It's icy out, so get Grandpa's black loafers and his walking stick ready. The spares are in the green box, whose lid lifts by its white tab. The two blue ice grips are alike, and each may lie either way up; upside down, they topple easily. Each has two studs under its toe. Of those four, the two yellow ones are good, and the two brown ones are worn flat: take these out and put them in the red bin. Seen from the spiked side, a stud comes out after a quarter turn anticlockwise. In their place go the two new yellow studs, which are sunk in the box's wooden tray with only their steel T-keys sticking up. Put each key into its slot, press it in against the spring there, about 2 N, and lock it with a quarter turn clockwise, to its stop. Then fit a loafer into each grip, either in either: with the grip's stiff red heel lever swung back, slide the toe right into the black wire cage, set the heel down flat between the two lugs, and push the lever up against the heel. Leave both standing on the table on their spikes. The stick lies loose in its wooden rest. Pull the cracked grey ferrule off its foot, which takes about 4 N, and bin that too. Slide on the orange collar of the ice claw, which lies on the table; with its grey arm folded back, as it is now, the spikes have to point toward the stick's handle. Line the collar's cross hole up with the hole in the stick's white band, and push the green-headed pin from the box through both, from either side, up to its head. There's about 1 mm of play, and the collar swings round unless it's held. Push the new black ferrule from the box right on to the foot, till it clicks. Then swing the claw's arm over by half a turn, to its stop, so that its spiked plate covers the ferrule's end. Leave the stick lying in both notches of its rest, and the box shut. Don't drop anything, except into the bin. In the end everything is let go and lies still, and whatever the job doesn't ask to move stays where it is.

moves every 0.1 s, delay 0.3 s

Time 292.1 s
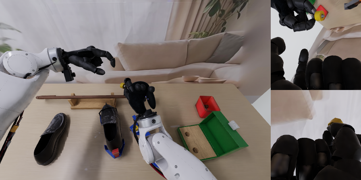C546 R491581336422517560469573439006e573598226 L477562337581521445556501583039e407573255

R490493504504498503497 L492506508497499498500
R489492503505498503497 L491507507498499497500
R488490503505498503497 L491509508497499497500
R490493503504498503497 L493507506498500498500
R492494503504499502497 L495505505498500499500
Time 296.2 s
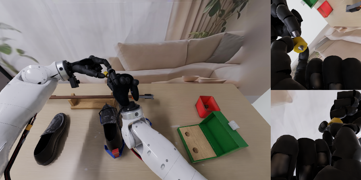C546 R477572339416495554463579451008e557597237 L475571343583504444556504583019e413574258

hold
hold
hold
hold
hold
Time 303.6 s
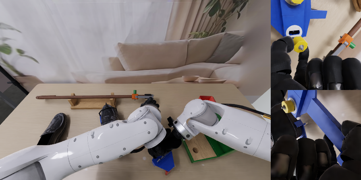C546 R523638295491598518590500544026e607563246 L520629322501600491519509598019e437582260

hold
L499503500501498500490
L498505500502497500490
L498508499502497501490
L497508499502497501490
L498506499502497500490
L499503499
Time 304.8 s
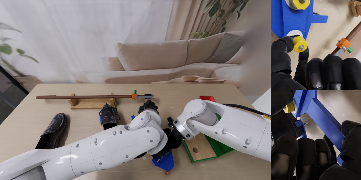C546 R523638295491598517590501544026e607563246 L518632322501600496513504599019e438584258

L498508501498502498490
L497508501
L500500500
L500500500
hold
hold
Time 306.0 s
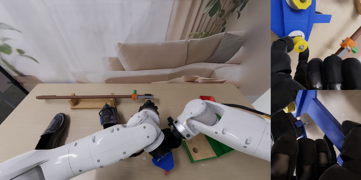C546 R523638295491598517590501544026e607563246 L519633322503600491517508598019e437584258

L499508500
L498510499
L500500500
L500500500
hold
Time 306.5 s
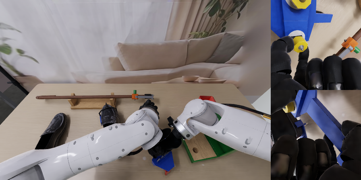C546 R523638295491598517590501544026e607563246 L519634322504599490518509598019e436584258

L500502500
hold
hold
L499501499500507500490
L497502498500515500490
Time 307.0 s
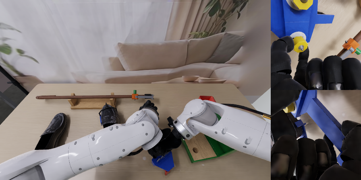C546 R523638295491598517590501544026e607563246 L519635322503599490518509598019e435584258

L497501498500518499490
L497500499500518499490
L497500499500518500490
L496500500500518500486
L495500500500518500486
L495500501501518500487
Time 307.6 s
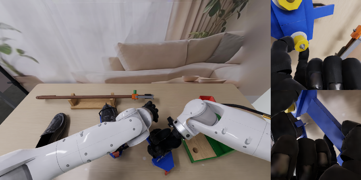C546 R523638295491598517590501544026e607563246 L519635322502599489544509589017e429582258

L495501502501518500490
L494501502500518500490
L494501503500517500490
L493501504501517501490
L493501504501517501490
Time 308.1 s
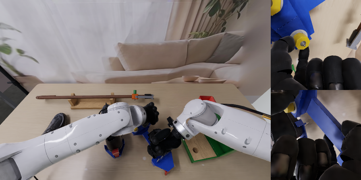C546 R523638295491598517590501544026e607563246 L519635320501599489572507569015e422577260

L492501505501517501491
L500500500500500500500
L500500500500500500500
L500501496500504500500
L497500501
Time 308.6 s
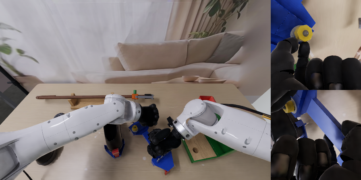C546 R523638295491598518590501544026e607563246 L520635319500599489589505545000e421572264

L498499502
L498500502
L498500502
L498500502
L498500501
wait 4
L499500501500500500514
L499500501500500500508
hold
hold
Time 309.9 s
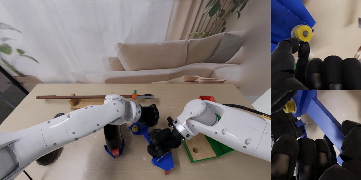C546 R523638295491598517590501544026e607563246 L520635318500599489590505543003e421572264

hold
hold
L500500500500500500509
L500500500500500500509
hold
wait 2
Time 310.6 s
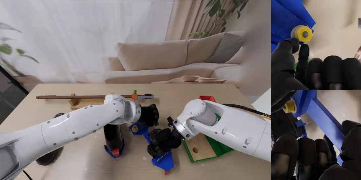C546 R523638295491598517590501544026e607563246 L520635318500599489590505543011e420572264

hold
L500496500499499500514
L500491500499498499514
L500485501498493497516
L499482503496487495510
L498488502495485494505
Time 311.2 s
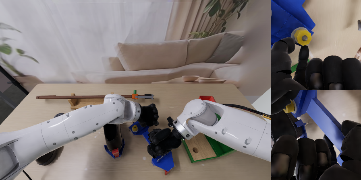C546 R523638295491598517590501544026e607563246 L519634319499599488589506544021e420572264

L498495502494484494500
L497499501494484495500
L497499501494485495500
L498500501494485494500
L498500501494484494500
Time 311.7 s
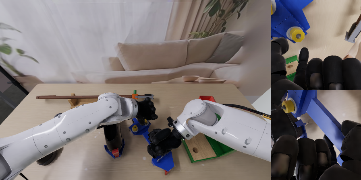C546 R523638295491598517590501544026e607563246 L517629322512598482574504567032e417575260

L498500501494484494500
L498499501494485494500
L498500501494485495500
L499499501495484495500
L500499501495484494500
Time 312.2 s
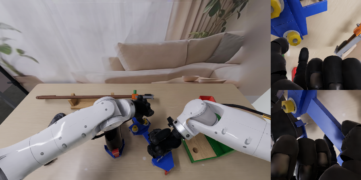C546 R523638295491598517590501544026e607563246 L514629324525594478554505584032e417579256

L500499500494485494500
L501499499496492496500
L504498498499498498500
L504498498
L504498498
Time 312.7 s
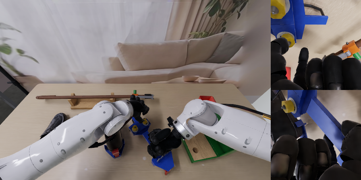C546 R523638295491598517590501544026e607563246 L512630326538590478530510595032e418583252

L504499498
L504499498
L503499498
L502499499
hold
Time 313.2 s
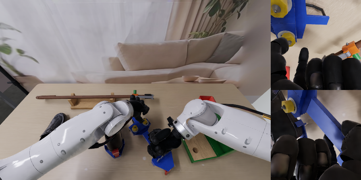C546 R523638295491598517590501544026e607563246 L512630326539589478529511595032e418583252

hold
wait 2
L503504498501500501500
L505508497502499502500
L505509496
L504508497502499502500
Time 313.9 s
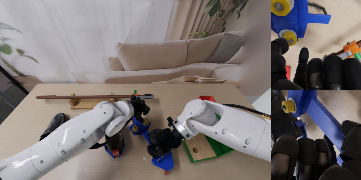C546 R523638295491598517590501544026e607563246 L513629325539589479529510595032e419583251

L503507498502499502500
L505507496501500501500
L504507498502499502500
L502506498501500501492
L502505497500500500492
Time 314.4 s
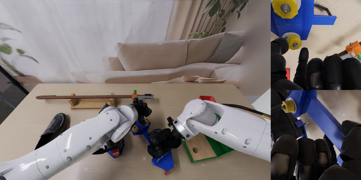C546 R523638295491598517590501544026e607563246 L515633324537591483527507596032e421585251

L500504500500500500492
L500504500
L500502500499500500477
L498502500499499500479
L497502501500499501483
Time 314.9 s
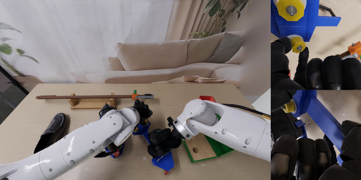C546 R523638295491598517590501544026e607563246 L516634323536592484527506596024e422585250

L498502501500500501483
L498502501500500501483
L498501501
L498501501
L498501501
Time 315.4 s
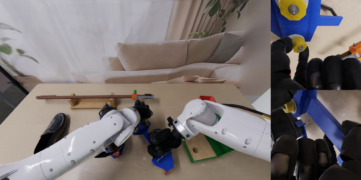C546 R523638295491598517590501544026e607563246 L517635323536592484527506596021e422585251

L498501501
L498501501
L498501501
L498501501
L498501501
L499501500501500504490
L499501500503500508490
L500501500504500509490
L501501499504500509490
L501500499503501509490
L501500499503501509490
L502500499504501509490
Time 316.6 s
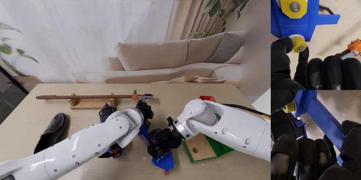C546 R523638295491598517590501544026e607563246 L517635323525596488527505596021e424585253

L502500499504501509490
L502501499502500505490
L502504499
L501505499
L501506499
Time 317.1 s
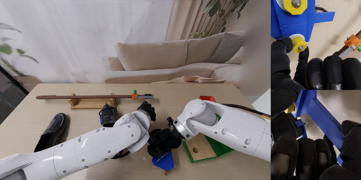C546 R523638295491598517590501544025e607563246 L517635322512599493527503596021e428584256

L500500500
L500500500
hold
hold
hold
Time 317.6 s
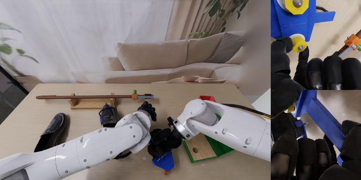C546 R523638295491598517590501544025e607563246 L518636323511599494527503596020e429584256

L500501499501501501490
L500502498501502503490
L500503498501506503490
L500503497500509502490
L499503497500511500490
L499503497500512500490
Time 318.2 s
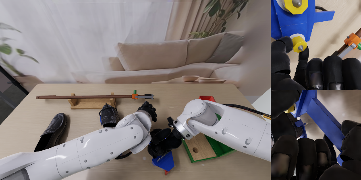C546 R523638295491598517590501544025e607563246 L518636323509599495530502595020e428583257

L498503498500512500490
L497503498499512500490
L497503498499513500490
L497503499500513500490
L496503499500512500490
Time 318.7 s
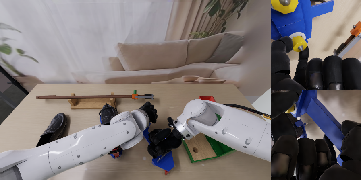C546 R523638295491598517590501544025e607563246 L519635322509599494550501587020e424581257

L496503500500512501490
L495503500500507501490
L495503501
L495503501
L495503501
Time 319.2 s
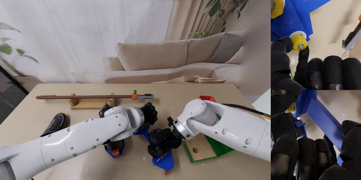C546 R523638295491598517590501544025e607563246 L519635321508599492566500575018e420578259

L495503501
L495503501
L495503501
L495503501
L498502501500494501490
L500501501500489500490
L501501500500487501490
L501501500500486501490
L501501499500486501490
L501501499500487500490
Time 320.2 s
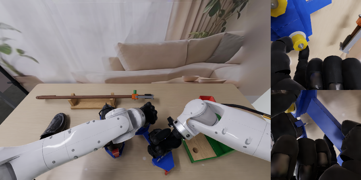C546 R523638295491598517590501544025e607563246 L519635322509599494556500583018e422579258

L501501499500493500514
L500501499500498500506
hold
hold
hold
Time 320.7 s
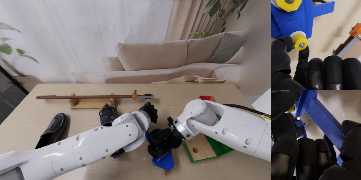C546 R523638295491598517590501544025e607563246 L519635322509600496542500591020e426582257

hold
hold
L501501499499500500508
L501501498499500500508
L501501498
L502501497
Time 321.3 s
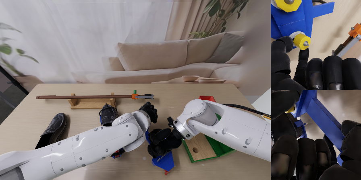C546 R523638295491598517590501544025e607563246 L519635322509600496541500591022e426582257

L502501497
L502501497
L500500498499498499500
L499500498497495499500
L499499498496493498507
L500499499497493498507
L500498499497493498507
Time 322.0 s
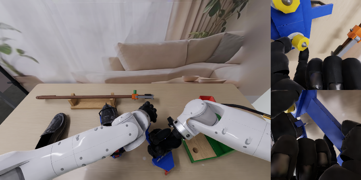C546 R523638295491598517590501544025e607563246 L518635323509599495539501592025e426582257

L500497499497493498500
L502497499498496498500
L504498498
L503499498
L503499498
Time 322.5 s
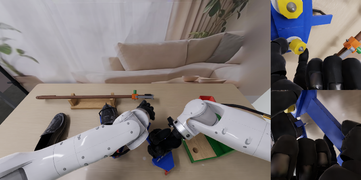C546 R523638295491598517590501544025e607563246 L516635323512599491526506597033e428583256

L503499498
L503499498
L503498499
L502499500
hold
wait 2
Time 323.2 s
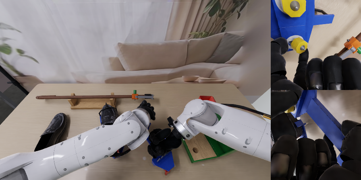C546 R523638295491598517590501544025e607563246 L517635323513599491526506596033e428583256

L499500501495499497500
L497501502489498494500
L494500506488497492494
L494501507488496492494
L494502505493497496491
L495502504498498500493
L498502501
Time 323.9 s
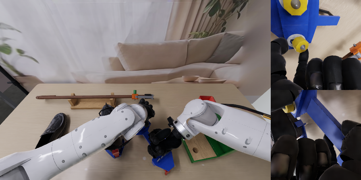C546 R523638295491598517590501544025e607563246 L517635323524594474525520595030e428583256

L497502501
L496501502
L496501502
L497501502500500501478
L497501501500500501478
L497501501500500501482
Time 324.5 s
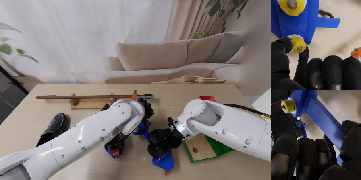C546 R523638295491598517590501544025e607563246 L517635324525593473524521595023e428583256

L497501501500499500482
L497501501500499500482
L497501501
L497501501
L497501501
L497501501
L497501501
L497501501
L497501501
L497501501
L498501501502500504490
L499501500505499508490
L500501500506499509490
L500501500505500509490
L500501499505500509490
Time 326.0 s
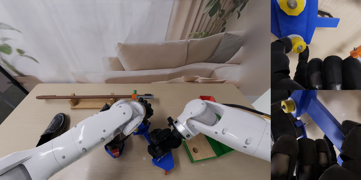C546 R523638295491598517590501544025e607563246 L517635323522594475524520595021e429583257

L501500499506500509490
L502500499506500509490
L502500499505500509490
L502501499504500508490
L502501499504500507490
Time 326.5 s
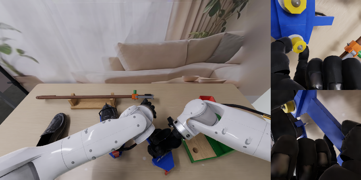C546 R523638295491598517590501544025e607563246 L517635323505599486520512597021e434582259

L502503499503500504490
L502505499
L501506498
L501507498
L500500500
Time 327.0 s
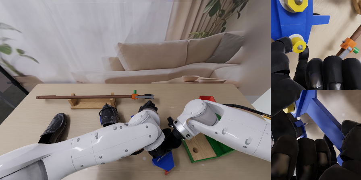C546 R523638295491598517590501544025e607563246 L518636323496600492519508598021e437581261

L500500500
hold
hold
hold
L500501499
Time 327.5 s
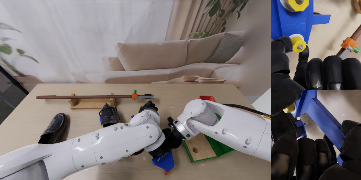C546 R523638295491598517590501544025e607563246 L518636323496600493519508598020e437581261

L501502498
L501503498
L500504498
L500504498
L500504498
L500503498500505499490
L500502498500510499490
L499502498500512499490
L499502498500512500490
L499502498499512500490
L498502498499512500490
L498502498500512500490
